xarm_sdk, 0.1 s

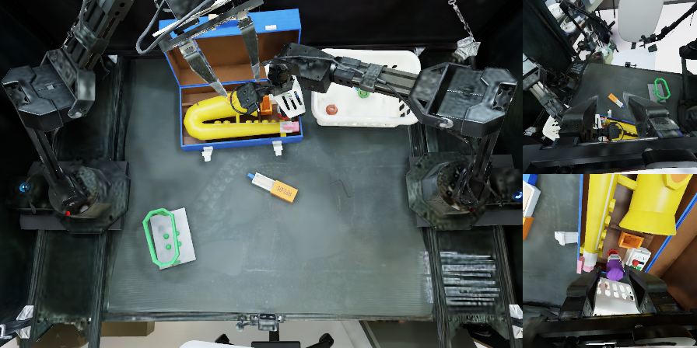R 223 -53 82, 1 0 -100, 93 36 1, 43. L 102 35 426, -73 -38 -57, -35 92 -16, 46. Camera -136 -5 860, 22 2 -98, -1 -100 -2
right.set_servo_cartesian([223.3, -52.6, 81.5, 179.6, 0.0, 110.9])
right.set_gripper_position(616)
left.set_servo_cartesian([102.3, 35.3, 425.5, -164.4, -53.7, -171.9])
left.set_gripper_position(649)

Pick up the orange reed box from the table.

right.set_servo_cartesian([225.2, -53.3, 82.6, 179.5, -0.2, 110.6])
right.set_gripper_position(622)
left.set_servo_cartesian([102.2, 35.5, 425.6, -164.3, -53.7, -172.0])
left.set_gripper_position(651)
